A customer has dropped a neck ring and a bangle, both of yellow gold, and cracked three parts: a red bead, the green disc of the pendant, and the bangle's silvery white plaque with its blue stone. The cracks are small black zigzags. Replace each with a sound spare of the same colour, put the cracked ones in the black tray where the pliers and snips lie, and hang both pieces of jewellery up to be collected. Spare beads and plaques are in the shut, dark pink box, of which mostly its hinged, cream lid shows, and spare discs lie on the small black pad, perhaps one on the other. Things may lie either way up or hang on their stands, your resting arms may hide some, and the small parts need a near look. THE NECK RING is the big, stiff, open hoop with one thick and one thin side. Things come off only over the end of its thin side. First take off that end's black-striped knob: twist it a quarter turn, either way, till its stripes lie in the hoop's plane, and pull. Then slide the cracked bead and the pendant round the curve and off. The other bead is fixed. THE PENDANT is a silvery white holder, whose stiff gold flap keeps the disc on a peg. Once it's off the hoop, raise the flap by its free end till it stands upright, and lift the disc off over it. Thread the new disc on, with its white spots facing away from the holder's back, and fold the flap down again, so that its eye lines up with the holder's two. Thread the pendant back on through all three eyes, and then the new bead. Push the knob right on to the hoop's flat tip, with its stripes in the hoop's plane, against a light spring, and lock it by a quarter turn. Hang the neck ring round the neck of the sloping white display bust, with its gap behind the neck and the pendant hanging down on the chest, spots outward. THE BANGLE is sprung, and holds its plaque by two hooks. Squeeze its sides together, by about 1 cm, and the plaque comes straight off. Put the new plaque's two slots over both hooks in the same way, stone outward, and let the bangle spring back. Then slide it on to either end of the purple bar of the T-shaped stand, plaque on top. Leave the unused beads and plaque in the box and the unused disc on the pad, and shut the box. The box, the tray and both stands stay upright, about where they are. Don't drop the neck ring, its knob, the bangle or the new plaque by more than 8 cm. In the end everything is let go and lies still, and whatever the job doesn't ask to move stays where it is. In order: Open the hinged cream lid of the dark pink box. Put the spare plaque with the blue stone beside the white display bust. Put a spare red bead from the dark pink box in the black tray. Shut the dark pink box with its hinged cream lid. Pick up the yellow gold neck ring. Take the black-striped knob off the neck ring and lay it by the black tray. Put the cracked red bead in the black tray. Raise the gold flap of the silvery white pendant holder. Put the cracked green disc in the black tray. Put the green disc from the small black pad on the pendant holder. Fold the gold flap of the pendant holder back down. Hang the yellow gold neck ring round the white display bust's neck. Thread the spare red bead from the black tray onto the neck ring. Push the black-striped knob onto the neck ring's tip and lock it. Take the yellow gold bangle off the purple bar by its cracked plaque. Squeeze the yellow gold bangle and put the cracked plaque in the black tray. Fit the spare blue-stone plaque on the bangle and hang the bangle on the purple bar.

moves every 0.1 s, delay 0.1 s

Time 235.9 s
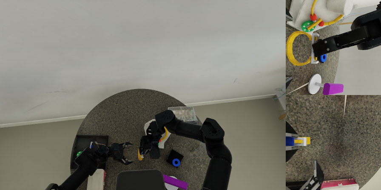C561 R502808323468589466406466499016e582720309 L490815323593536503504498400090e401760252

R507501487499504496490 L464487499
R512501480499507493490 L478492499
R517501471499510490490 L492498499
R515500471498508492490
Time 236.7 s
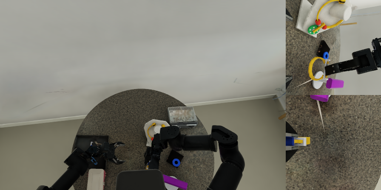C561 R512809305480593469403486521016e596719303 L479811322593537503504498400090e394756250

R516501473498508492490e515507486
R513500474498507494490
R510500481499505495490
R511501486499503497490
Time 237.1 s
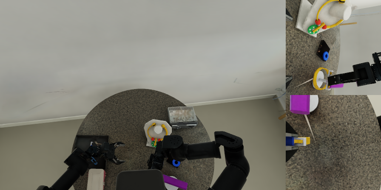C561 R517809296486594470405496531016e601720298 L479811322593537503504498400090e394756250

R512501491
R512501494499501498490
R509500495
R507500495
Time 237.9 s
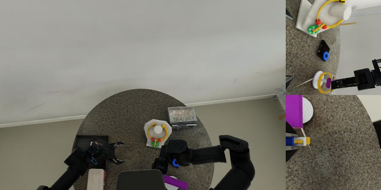C561 R524809291488594469406500533016e606720294 L479811322593537503504498400090e394756250

R503500498
hold
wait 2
R509501497500501499490
R519502495
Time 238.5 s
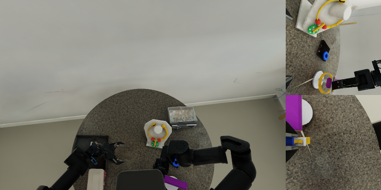C561 R525809290489594469406500533016e608719293 L479811322593537503504498400090e394756250

R523501493
R521500494
R516500495
R510500497
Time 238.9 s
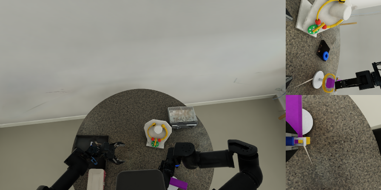C561 R533810288489594469406500534016e613717288 L479811322593537503504498400090e394756250

R508501497
R508501497
R508502497
R507501498
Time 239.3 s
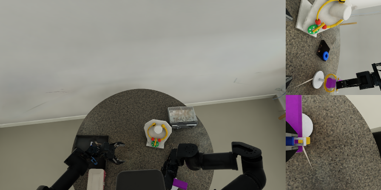C561 R536810287489594469406500534016e615716285 L479811322593537503504498400090e394756250

R505501499
R502503500
R501506500
R501507500
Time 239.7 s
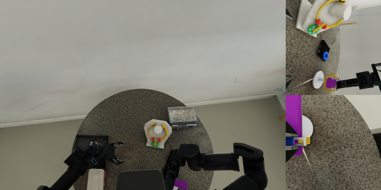C561 R538811286489594469406500534016e616716284 L479811322593537503504498400090e394756250

R501505499
R501502499
R501501500500500500517
R501501500500500500517
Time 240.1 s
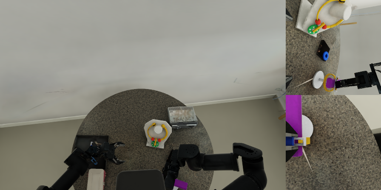C561 R538812286489594469406500534017e616716284 L479811322593537503504498400090e394756250

R501501500500500500514
hold
hold
hold
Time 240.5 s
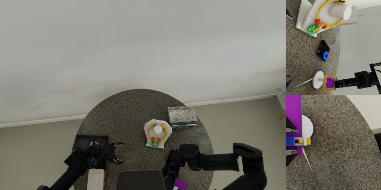C561 R538812286489594469406500534031e616716284 L479811322593537503504498400090e394756250

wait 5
R501486504
R503472509
R502463515
R502462517
R501476512
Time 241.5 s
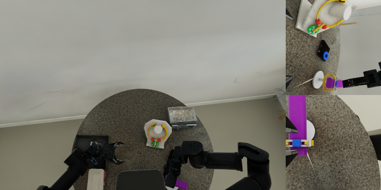C561 R540802288489594467406501534031e618712282 L479811322593537503504498400090e394756250

R500491507
R499498501
R499498500
hold
hold
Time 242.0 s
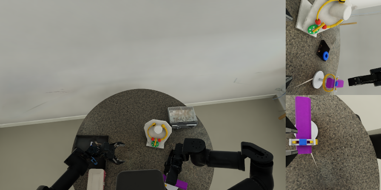C561 R540799290489594469406500534031e619710281 L479811322593537503504498400090e394756250

hold
hold
hold
hold
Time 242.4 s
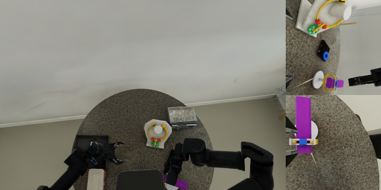C561 R540798291489594469406500534031e619710281 L479811322593537503504498400090e394756250

hold
hold
hold
hold
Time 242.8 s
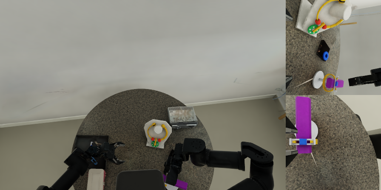C561 R540798291489594469406500534031e619710281 L479811322593537503504498400090e394756250

hold
hold
hold
hold
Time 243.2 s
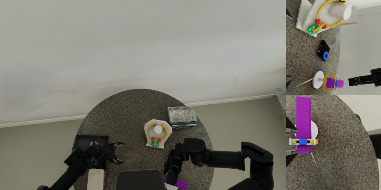C561 R540798291489594469406500534031e619710281 L479811322593537503504498400090e394756250

done
